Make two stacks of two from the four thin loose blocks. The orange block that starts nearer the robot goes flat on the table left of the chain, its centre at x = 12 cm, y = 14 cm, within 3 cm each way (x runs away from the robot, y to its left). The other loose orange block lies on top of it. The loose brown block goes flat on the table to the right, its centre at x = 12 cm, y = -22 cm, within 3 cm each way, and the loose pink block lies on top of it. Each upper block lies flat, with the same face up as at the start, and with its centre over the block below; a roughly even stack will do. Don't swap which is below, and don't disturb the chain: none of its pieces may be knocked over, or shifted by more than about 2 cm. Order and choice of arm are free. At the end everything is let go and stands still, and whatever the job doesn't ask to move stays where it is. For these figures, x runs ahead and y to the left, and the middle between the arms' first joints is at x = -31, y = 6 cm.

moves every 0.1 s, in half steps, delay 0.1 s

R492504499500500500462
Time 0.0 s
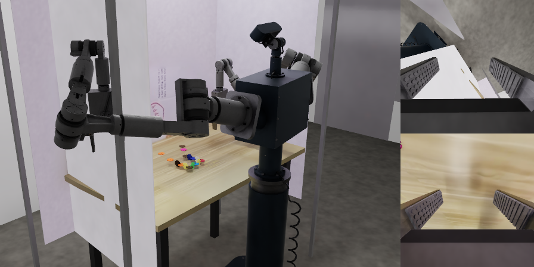C520 R527689786501600500558500581083e572658768 L428634576499600501402500478082e423580509

R489510495499500498462
R470512492500498500474
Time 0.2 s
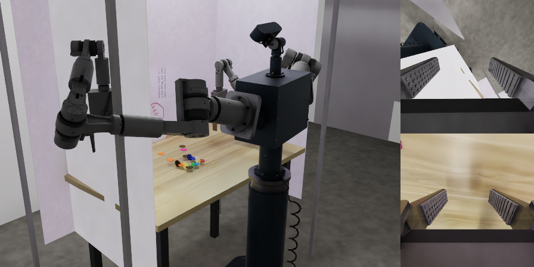C520 R525690786501600500557500582052e572658768 L428634576499600501402500478082e423580509

R451514491501498502494
R431516486500496503508
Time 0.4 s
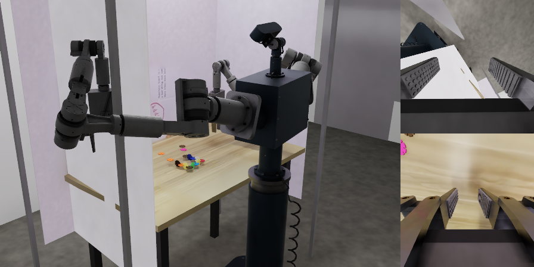C520 R519691785500600501556500583041e569657766 L428634576499600501402500478082e423580509

R414516483500494503500
R402518480501492502500
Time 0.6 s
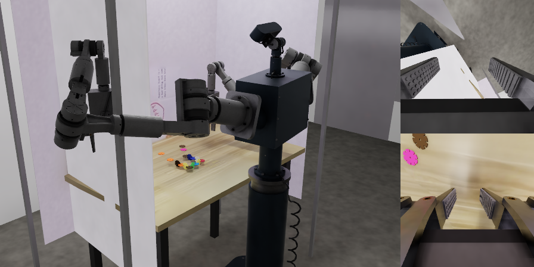C520 R509693784498600501554500584043e564655764 L428634576499600501402500478082e423580509

R392520477502492503500
R398522478501492504500
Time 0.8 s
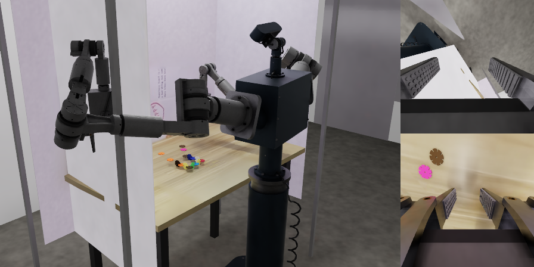C520 R497695782495600503551500586043e558652761 L428634576499600501402500478082e423580509

R407524481501492502500
R424526484500494500500
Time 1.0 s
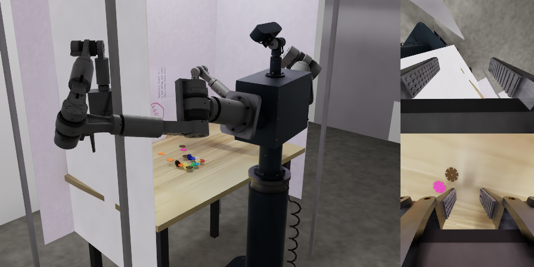C520 R486697781494600504548500587043e552649758 L428634576499600501402500478082e423580509

R439526485500494500500
R463528490
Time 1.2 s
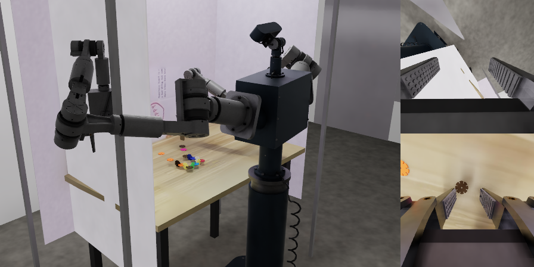C520 R478700780493600504546500589043e548646756 L428634576499600501402500478082e423580509

R481526491
R496518495
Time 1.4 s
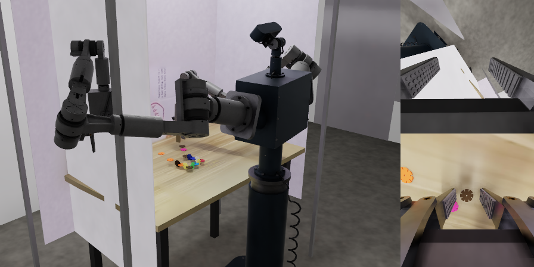C520 R475702779492600504546500589043e547645755 L428634576499600501402500478082e423580509

R505512496
R506508498
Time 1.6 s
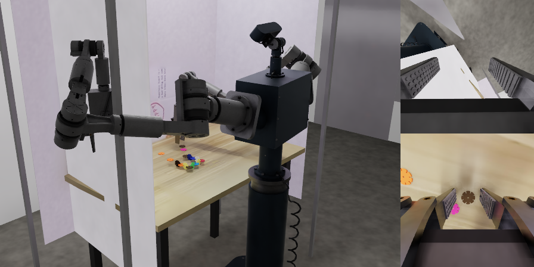C520 R475703779492600504546500589043e547644755 L428634576499600501402500478082e423580509

R506506498
R507506500
R507504500
R506504501
R506506498
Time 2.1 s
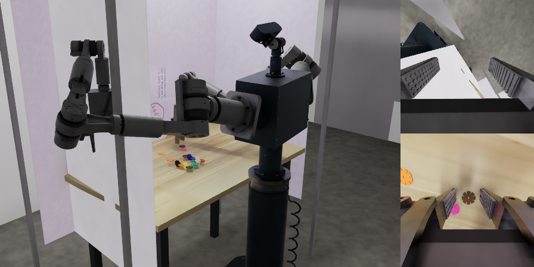C520 R475703778493600504546500589043e547645755 L428634576499600501402500478082e423580509

R503502498
hold
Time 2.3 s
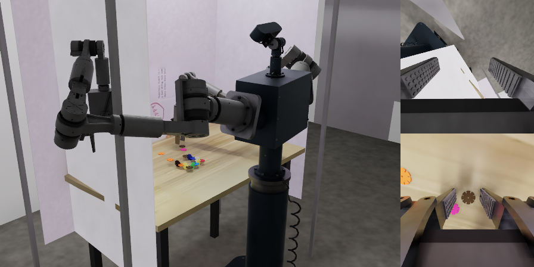C520 R475703778493600504546500589043e547645755 L428634576499600501402500478082e423580509

hold
R510512497500500503500
R518522494
R515524497
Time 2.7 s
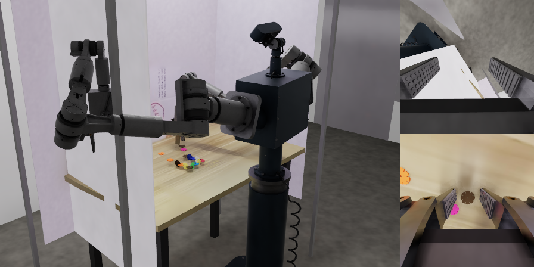C520 R477705778492600504546500589043e549647754 L428634576499600501402500478082e423580509

R503516498
R502512499
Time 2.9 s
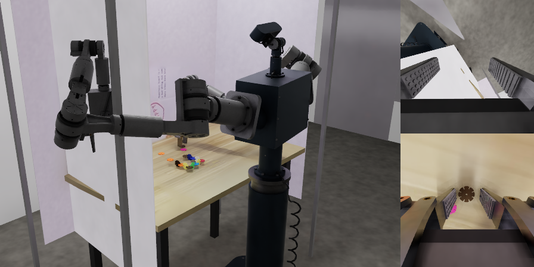C520 R478707778492600504546500589043e550649754 L428634576499600501402500478082e423580509

R500510500
R500506500
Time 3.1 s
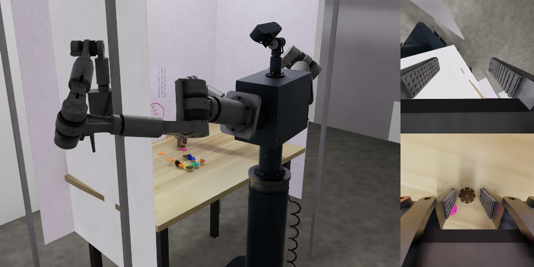C520 R477708778492600504546500589043e550649754 L428634576499600501402500478082e423580509

hold
hold
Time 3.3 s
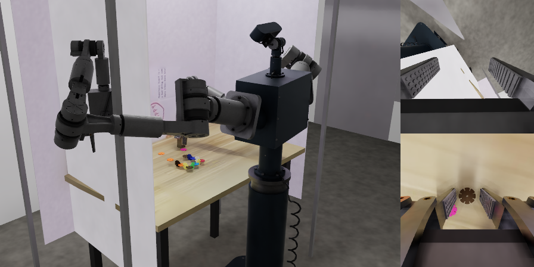C520 R477708778492600504546501589043e550649754 L428634576499600501402500478082e423580509

hold
R500504500
R500506500
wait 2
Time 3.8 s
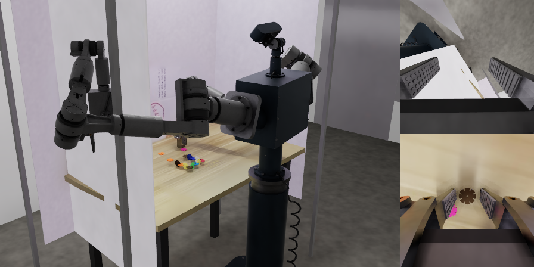C520 R477708778492600504546501589044e550649754 L428634576499600501402500478082e423580509

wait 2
R502500499500500500495
R502498499500500500495
R500500500500500500495
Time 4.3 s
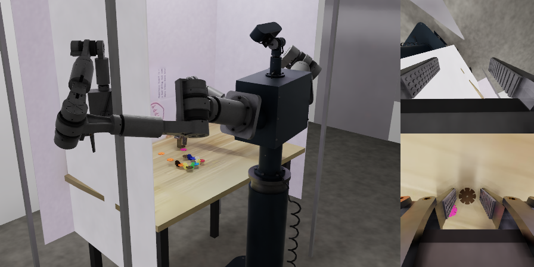C520 R477708778492600504546500589040e550649754 L428634576499600501402500478082e423580509

R499502498500500500495
R500500500500500500495
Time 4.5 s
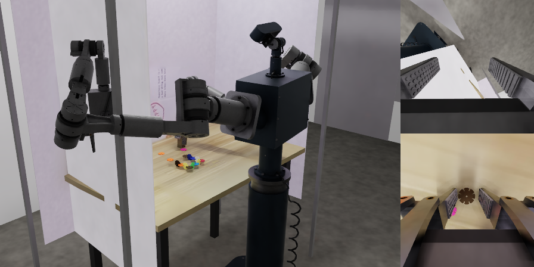C520 R477708778492600504546500589039e550649754 L428634576499600501402500478082e423580509

R500500500500500500495
R502502499500500500495
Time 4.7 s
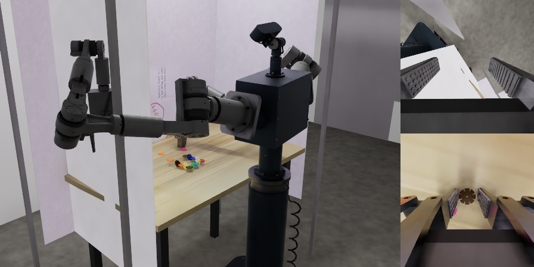C520 R477708778491600504546500589034e550649754 L428634576499600501402500478082e423580509

R500500500500500500495
R500500500500500500495
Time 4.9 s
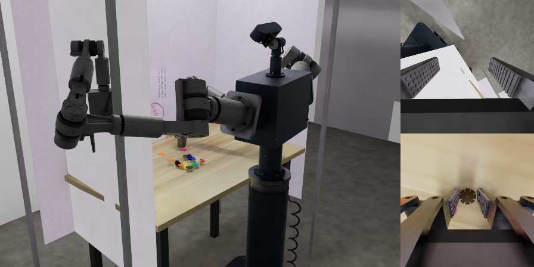C520 R477708778491600504546500589031e550649754 L428634576499600501402500478082e423580509

R502502499500500500495
R500502500500500500495
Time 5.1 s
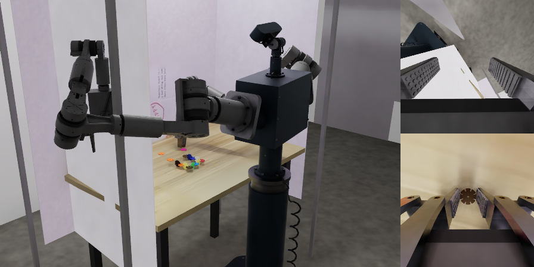C520 R477708778491600504546500589030e550649754 L428634576499600501402500478082e423580509

R500500500499500498495
R502500499499500498507
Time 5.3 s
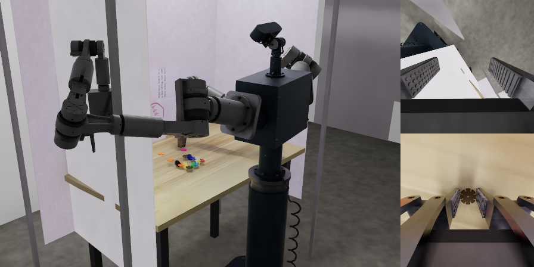C520 R477708778491600504546500589030e550649754 L428634576499600501402500478082e423580509

hold
hold
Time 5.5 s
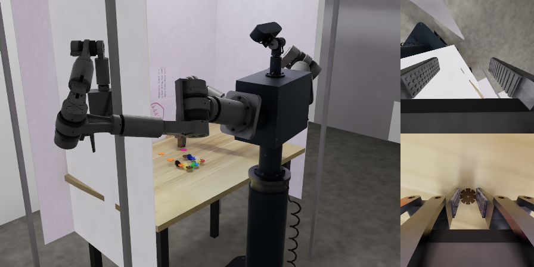C520 R477708778492600504546500589030e550649754 L428634576499600501402500478082e423580509

hold
R502492499
R503484498
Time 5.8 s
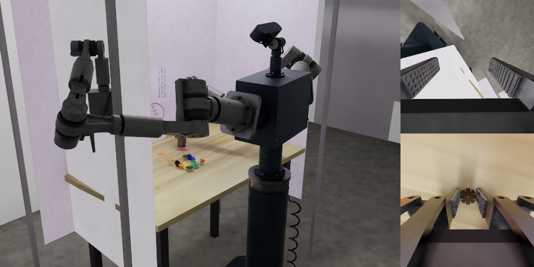C520 R478708778492600504546500589030e550649754 L428634576499600501402500478082e423580509

R519470489
R535458480
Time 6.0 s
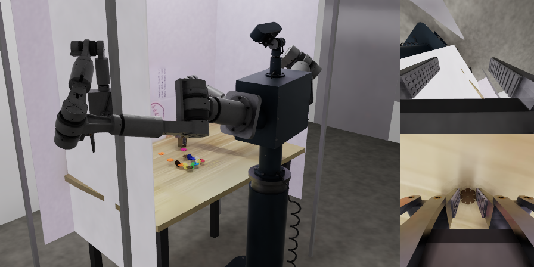C520 R479705776492600503546501589030e550650754 L428634576499600501402500478082e423580509

R557464466
R578474454
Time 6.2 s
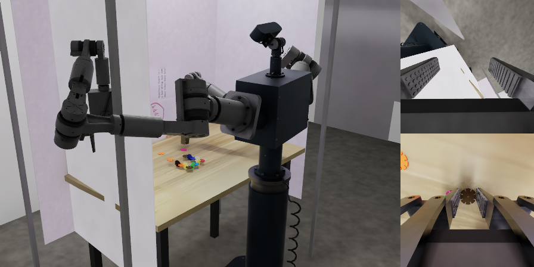C520 R486700773492600504546500589030e554653753 L428634576499600501402500478082e423580509

R588494448
R592510446
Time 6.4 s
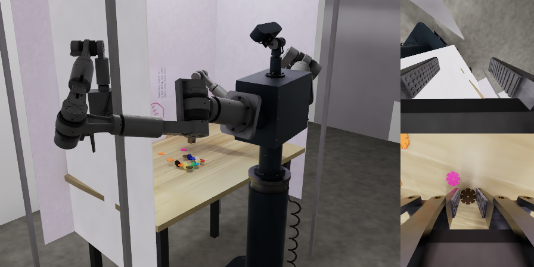C520 R495699767492600504546500589030e559659751 L428634576499600501402500478082e423580509

R576524455
R559534465
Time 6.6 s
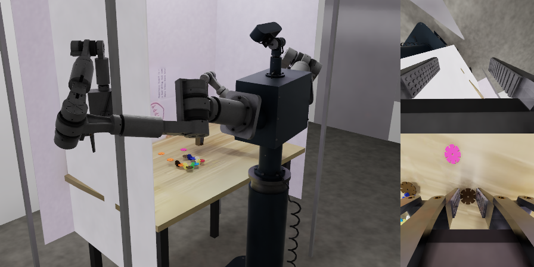C520 R504701762492600504546500589030e566664749 L428634576499600501402500478082e423580509

R538534477
R519532489
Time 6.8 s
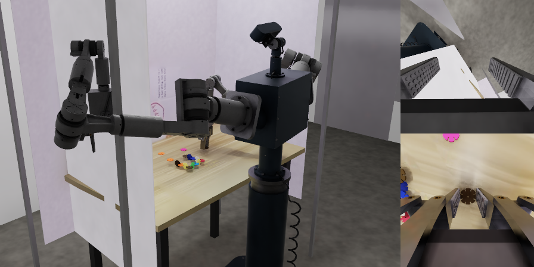C520 R509705759493600503546500589030e570668747 L428634576499600501402500478082e423580509

R509520496e521508509
R504510499e515500517
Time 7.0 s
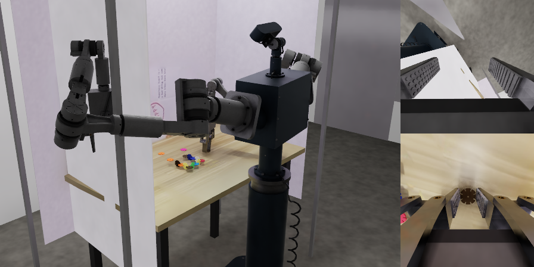C520 R509708757492600503546501589030e572669747 L428634576499600501402500478082e423580509

R502504503
hold
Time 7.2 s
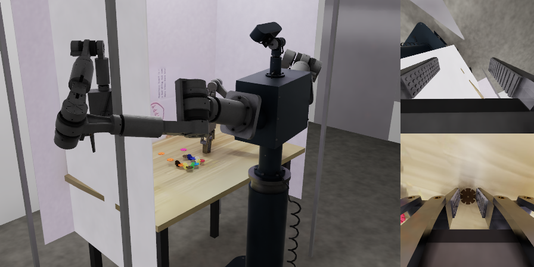C520 R509708758492600503546501589030e573669748 L428634576499600501402500478082e423580509

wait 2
R498498501501500502516
R498496501500500500516
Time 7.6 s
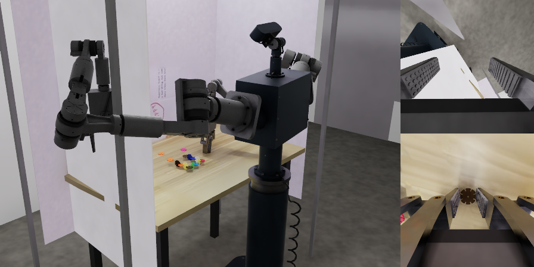C520 R509708758492600503546501589032e573669748 L428634576499600501402500478082e423580509

R500498500500500500512
hold
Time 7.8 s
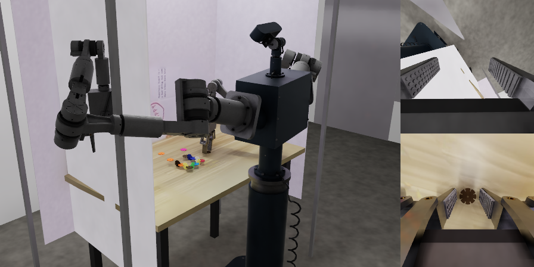C520 R510708758492600503546501589043e573669748 L428634576499600501402500478082e423580509

hold
hold
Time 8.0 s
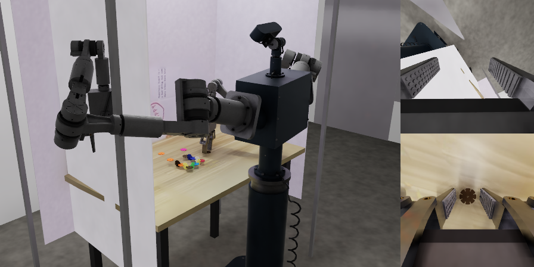C520 R509708758492600503546501589043e573669748 L428634576499600501402500478082e423580509

hold
R498492501
R497484500
R484472505
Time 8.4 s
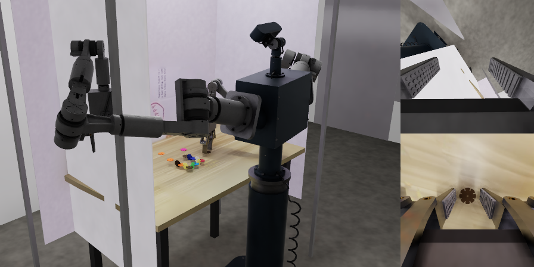C520 R510707758492600503546500589043e572668748 L428634576499600501402500478082e423580509

R469464508
R443466514500496500500
